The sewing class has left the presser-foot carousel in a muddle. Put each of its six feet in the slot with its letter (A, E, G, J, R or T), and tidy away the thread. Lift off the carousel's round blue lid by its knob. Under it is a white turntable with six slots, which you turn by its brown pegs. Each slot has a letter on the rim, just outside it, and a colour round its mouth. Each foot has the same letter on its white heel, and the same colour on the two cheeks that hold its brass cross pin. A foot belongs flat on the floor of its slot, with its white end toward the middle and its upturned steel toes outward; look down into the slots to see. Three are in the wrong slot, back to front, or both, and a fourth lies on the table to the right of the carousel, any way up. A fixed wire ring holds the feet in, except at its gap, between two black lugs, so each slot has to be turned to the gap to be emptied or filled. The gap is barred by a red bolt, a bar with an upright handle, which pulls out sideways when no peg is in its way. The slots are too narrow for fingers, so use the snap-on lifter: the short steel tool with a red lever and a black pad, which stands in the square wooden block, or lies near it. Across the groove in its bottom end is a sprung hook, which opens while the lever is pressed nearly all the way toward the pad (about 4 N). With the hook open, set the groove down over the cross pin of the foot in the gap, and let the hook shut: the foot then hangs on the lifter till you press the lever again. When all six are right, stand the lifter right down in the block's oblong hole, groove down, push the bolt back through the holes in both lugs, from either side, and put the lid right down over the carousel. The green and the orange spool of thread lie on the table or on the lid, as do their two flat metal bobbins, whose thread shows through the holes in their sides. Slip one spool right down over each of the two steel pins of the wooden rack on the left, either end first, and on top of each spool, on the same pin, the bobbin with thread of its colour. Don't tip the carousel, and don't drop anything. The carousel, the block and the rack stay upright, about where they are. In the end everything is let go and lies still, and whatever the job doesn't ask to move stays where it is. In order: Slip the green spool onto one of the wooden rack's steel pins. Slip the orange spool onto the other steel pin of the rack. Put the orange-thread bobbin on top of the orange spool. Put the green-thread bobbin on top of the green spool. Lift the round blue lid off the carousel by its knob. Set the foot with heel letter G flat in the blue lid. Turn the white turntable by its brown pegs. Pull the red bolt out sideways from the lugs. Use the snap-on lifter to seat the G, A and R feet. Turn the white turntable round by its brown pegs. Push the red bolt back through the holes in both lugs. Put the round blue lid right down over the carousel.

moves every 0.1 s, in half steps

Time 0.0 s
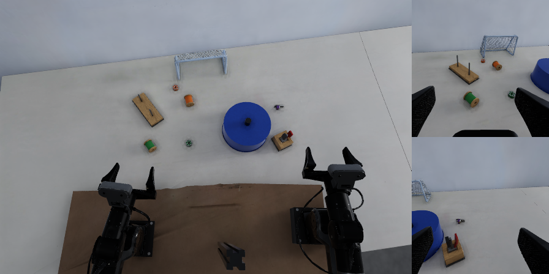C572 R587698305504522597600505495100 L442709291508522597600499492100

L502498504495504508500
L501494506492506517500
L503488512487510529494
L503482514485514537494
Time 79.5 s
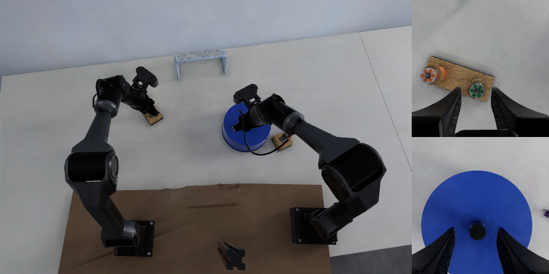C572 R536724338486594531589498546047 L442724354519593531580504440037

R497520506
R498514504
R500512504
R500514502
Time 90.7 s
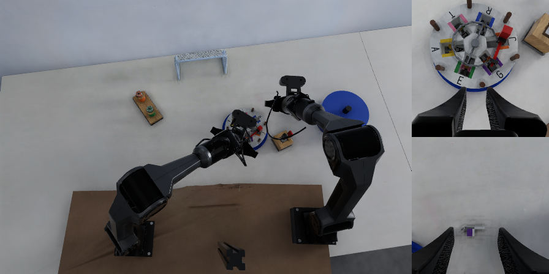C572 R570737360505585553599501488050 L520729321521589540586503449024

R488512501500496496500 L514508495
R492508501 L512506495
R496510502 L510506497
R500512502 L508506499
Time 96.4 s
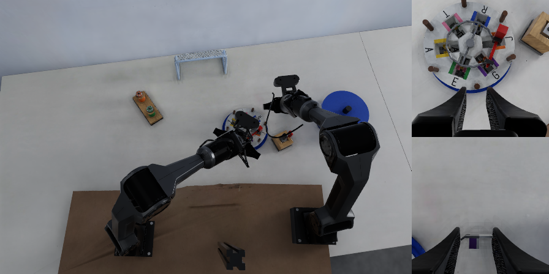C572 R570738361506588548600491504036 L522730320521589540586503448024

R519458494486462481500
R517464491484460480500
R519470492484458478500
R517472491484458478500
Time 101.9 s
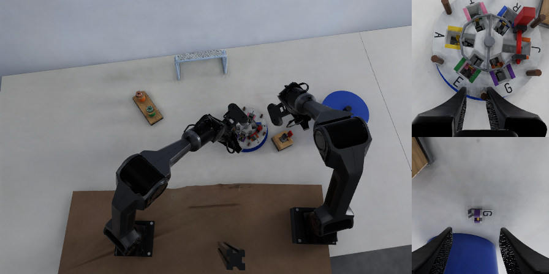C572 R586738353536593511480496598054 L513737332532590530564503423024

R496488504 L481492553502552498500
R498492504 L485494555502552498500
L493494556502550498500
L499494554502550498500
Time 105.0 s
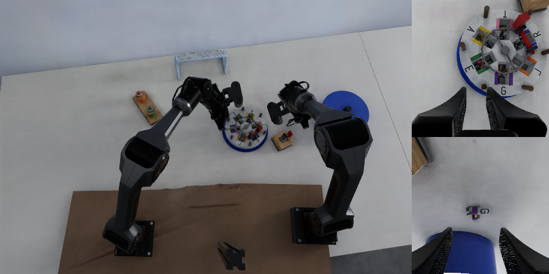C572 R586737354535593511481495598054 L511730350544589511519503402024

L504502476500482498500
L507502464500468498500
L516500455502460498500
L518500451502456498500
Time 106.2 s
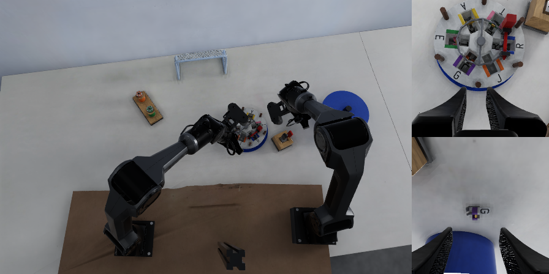C572 R586737354535593511481495598054 L514730327531590531568502427024

L519548512
L515544517
L507534515504506500500
L492518527504518502500
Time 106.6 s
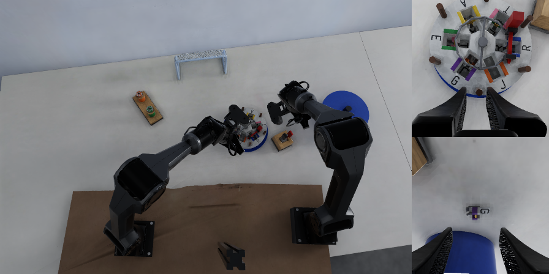C572 R586737354535593511481495598054 L515735329531589532567503426024

L480508546504530500500
L481506555504538500500
L485504555502542500500
L493504552502544502500
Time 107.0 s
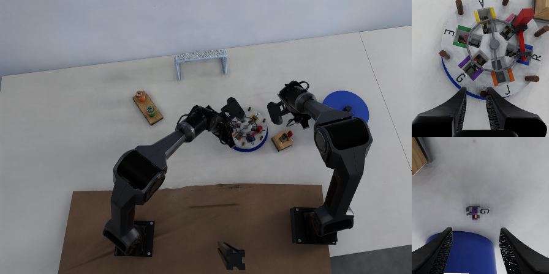C572 R586737354535593511481495598054 L512735337537589525552502414024

L500504548502544502500
L506504547502544500500
L510504547502544500500
L512506543502540500500
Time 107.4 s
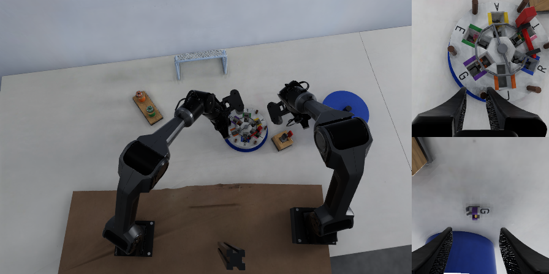C572 R586737354535593511481495598054 L512735346542589515530502405024

L513506537502534500500
L510508523502522500500
L507508513500512500500
L480488496
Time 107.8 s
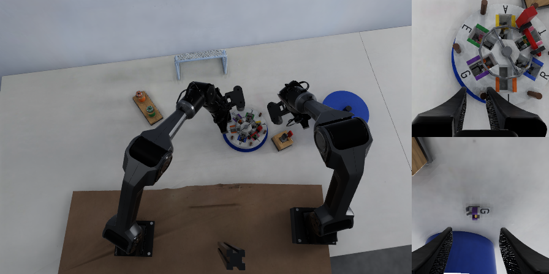C572 R586737354535593511481495598054 L513735350544589511519503402024

L453468484
L436470472
L437478468
L446492469
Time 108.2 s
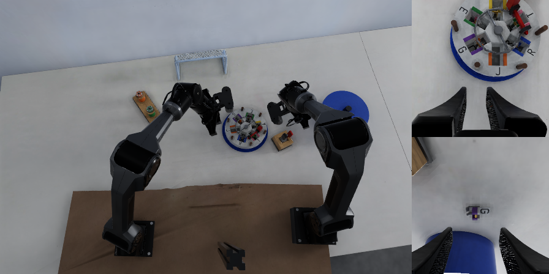C572 R586737354535593511481495598054 L503731345543590510519501402024

L458498476
L469498485
L477498492
L480498494
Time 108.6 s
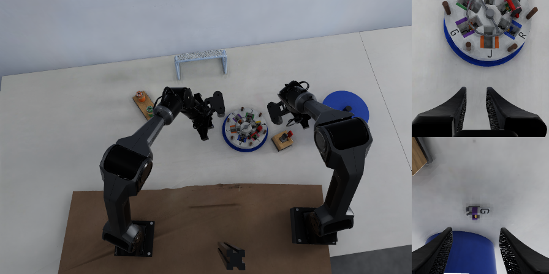C572 R586737354535593511481495598054 L497730342544590509518501402024

L484498495
L486498497
L492500499
L492500499
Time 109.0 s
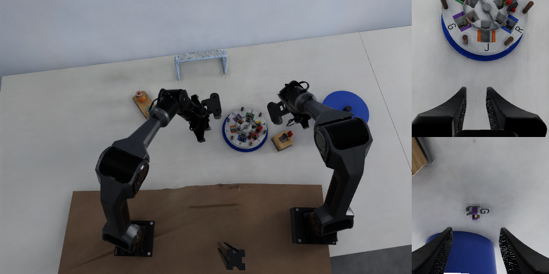C572 R586737354535593511481495598054 L495730340544589509518501402024

L490500499
L490500499
L494500501
hold
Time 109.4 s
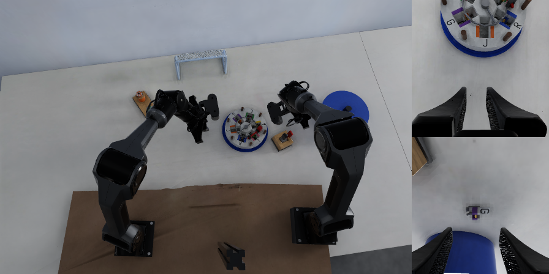C572 R586737354535593511481495598054 L493730339544589509518501402024

L502500504
L502500504
L502500504
L502500504
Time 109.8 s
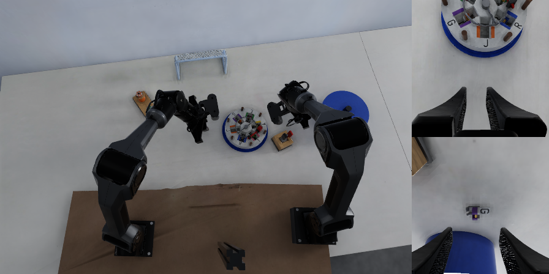C572 R586737354535593511481495598054 L493730339544589510518502402024

hold
hold
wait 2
R488490495502510504500
R479480490501518506500
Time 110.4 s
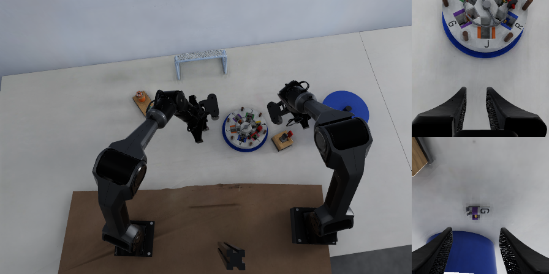C572 R585736353535593511482495598054 L493730340544589510518502402024

R465470483503530512495
R454464480505538516495
R450464476504544518493
R448466475504546518500
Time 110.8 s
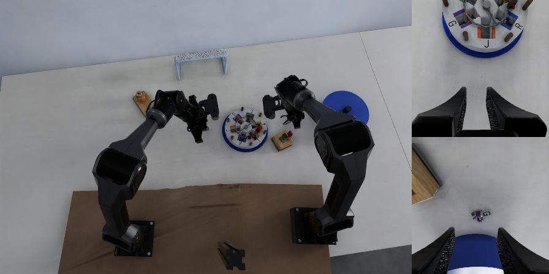C572 R578731351529595507503492600047 L493730340544589510518502402024

R448472473504546518494
R446476473505546516500
R446480473505546516494
R446480475504546518500
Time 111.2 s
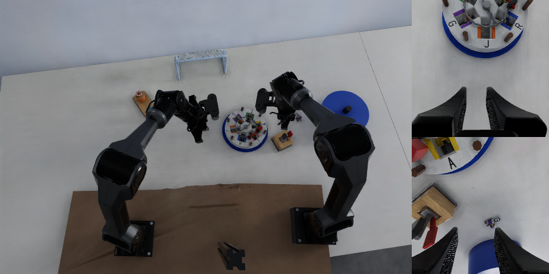C572 R570727346522598504528490596040 L493730340544589510518502402024

R448482475506546519494
R448482477506548519500
R446484477506548519495
R446486477504546518500
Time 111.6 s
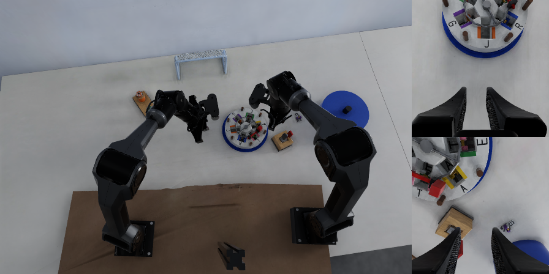C572 R562724342513599503552490585034 L493730340544589510518502402024

R446490477504546518500
R446494477504546518500
R463496485503532512500
R467502485503528512500
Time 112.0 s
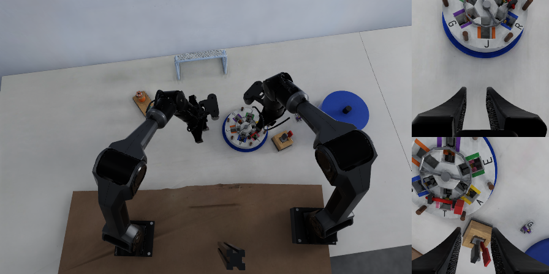C572 R555723339506600503570494572033 L493730340544589510518502402024

R469508485503528510500
R469510485503528510500
R477510488503520508500
R483512490501514506500
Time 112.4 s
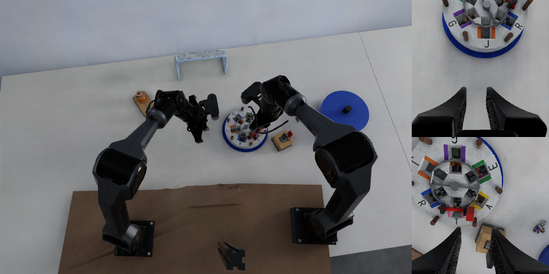C572 R550723337502600504578496563033 L493730340544589510518502402024

R489516493502512504500
R489520493502512504500
R489520493502510504500
R492522495500508504500
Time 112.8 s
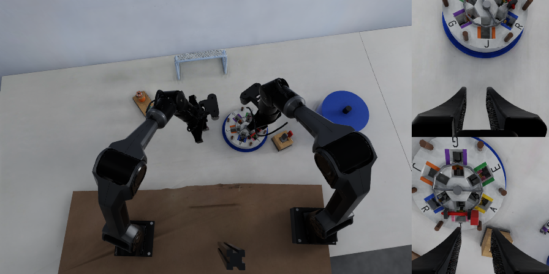C572 R549725336500600505581497559033 L493730340544589510518502402024

R496524496
R498522496
R500520496
R502516496
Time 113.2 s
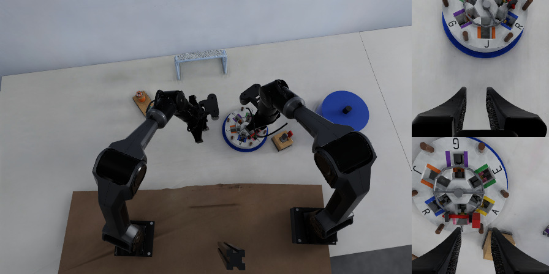C572 R548726336499600506582497558033 L493730340544589510518502402024

R502514496
R500514496
R500514496
R502512496
R502508498
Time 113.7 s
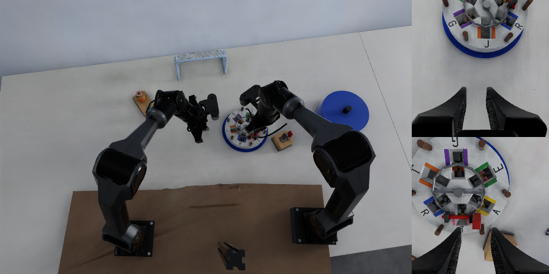C572 R548727336500600505582498557033 L493730340544589510518502402024

hold
hold
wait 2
R500512500
R498520500502500498500
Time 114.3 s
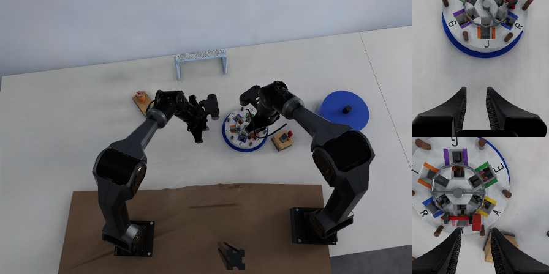C572 R548729336499600505582498557033 L493730340544589510518502402024

R498526500
R500522502
R500514502
R500512502
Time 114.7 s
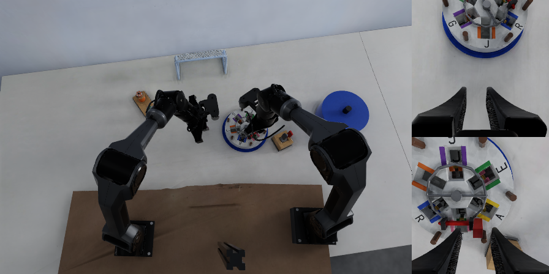C572 R548732335499600505583497556033 L493730340544589510518502402024

R502514502
R502516502
R502514502
R502510502
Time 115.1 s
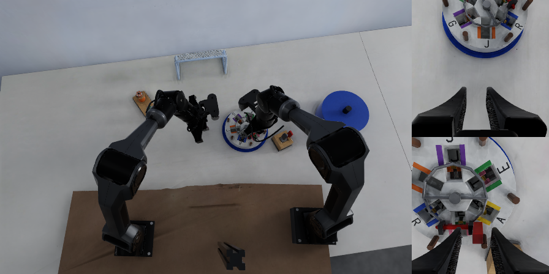C572 R548734335499600505583497556033 L493730340544589510518502402024

R502506502
hold
hold
hold
hold
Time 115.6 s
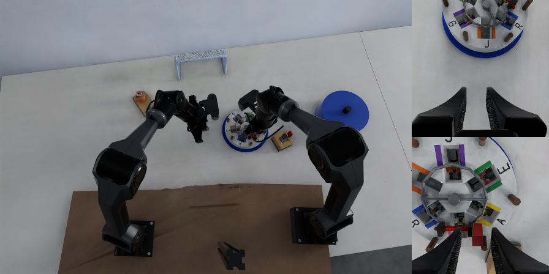C572 R548735336499600505583497556033 L493730340544589510518502402024

R502500500502498498474
R502500500502498498474
R500498500502500500488
hold
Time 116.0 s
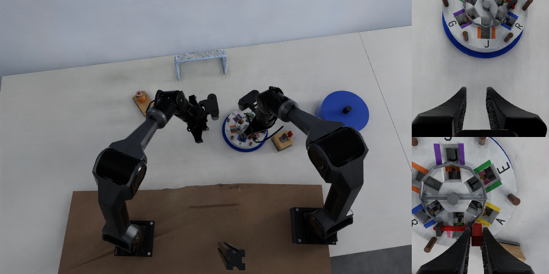C572 R548735336500600506582497557012 L493730340544589510518502402024

hold
hold
R500498500500498500490
R500498502
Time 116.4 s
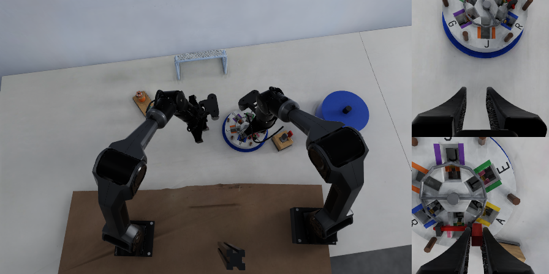C572 R548735336500600506582496556011 L493730340544589510518502402024

R502498504500496500490
R502496504
R505496508
R511498511
R511496511
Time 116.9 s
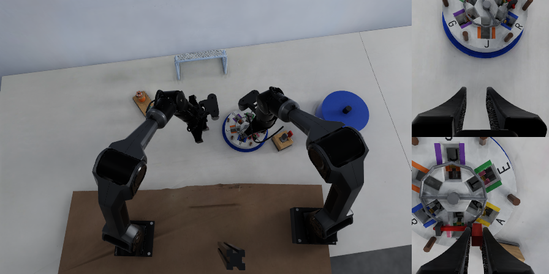C572 R548735336500600506582496558011 L493730340544589510518502402024

R515496513
R517496516
R515496515
R515498517
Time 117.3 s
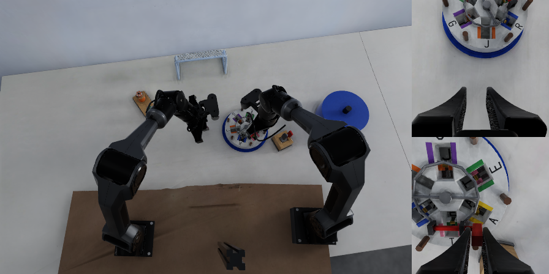C572 R550735337500600507582496558012 L493730340544589510518502402024

R515498517
R513498517
R513498517
R515498517500498498490
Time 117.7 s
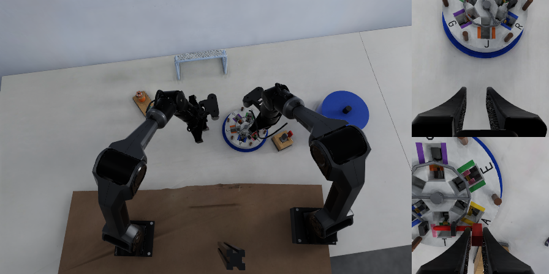C572 R552735339500600507581496558012 L493730340544589510518502402024

R513498515
R515496515
R517496518
R517496518
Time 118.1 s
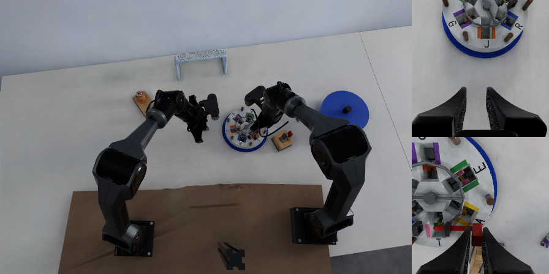C572 R554735340500600507581496558012 L493730340544589510518502402024

R517498518
R517498518
R517498516
R517498518
